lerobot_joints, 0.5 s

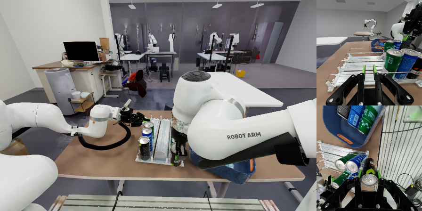R joints 37 -30 23 -150 3 132 144, 233 -57 149, 21 4 -98, -98 -3 -21, 54. L joints -118 -75 102 -126 -15 143 108, 516 98 95, -12 -98 -16, -99 12 1, 26. Camera -155 7 569, 88 3 -47, 3 -100 -1
{"right_j1.pos": 36.7, "right_j2.pos": -30.4, "right_j3.pos": 23.2, "right_j4.pos": -150.5, "right_j5.pos": 3.3, "right_j6.pos": 132.0, "right_j7.pos": 143.9, "right_grip.pos": 64, "left_j1.pos": -117.8, "left_j2.pos": -75.4, "left_j3.pos": 102.3, "left_j4.pos": -125.7, "left_j5.pos": -14.6, "left_j6.pos": 142.9, "left_j7.pos": 108.0, "left_grip.pos": 30}

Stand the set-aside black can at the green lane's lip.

{"right_j1.pos": 30.3, "right_j2.pos": -25.0, "right_j3.pos": 22.3, "right_j4.pos": -146.9, "right_j5.pos": 1.6, "right_j6.pos": 134.8, "right_j7.pos": 138.5, "right_grip.pos": 16, "left_j1.pos": -118.2, "left_j2.pos": -75.2, "left_j3.pos": 103.0, "left_j4.pos": -125.5, "left_j5.pos": -14.3, "left_j6.pos": 143.3, "left_j7.pos": 108.2, "left_grip.pos": 30}
